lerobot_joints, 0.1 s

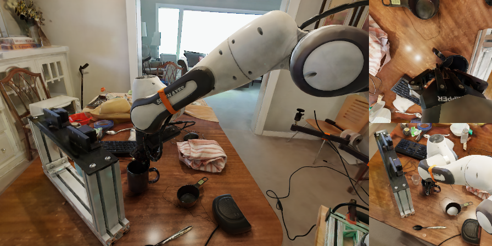R joints 12 39 -3 -90 3 131 8, 694 114 96, 0 0 -100, 1 100 0, 7. Camera 240 495 572, 54 -72 -44, -77 -63 8
{"j1.pos": 11.8, "j2.pos": 39.4, "j3.pos": -3.1, "j4.pos": -89.9, "j5.pos": 2.8, "j6.pos": 130.7, "j7.pos": 8.0, "grip.pos": 9}

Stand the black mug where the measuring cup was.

{"j1.pos": 11.9, "j2.pos": 36.8, "j3.pos": -3.2, "j4.pos": -91.3, "j5.pos": 2.5, "j6.pos": 129.1, "j7.pos": 8.0, "grip.pos": 0}
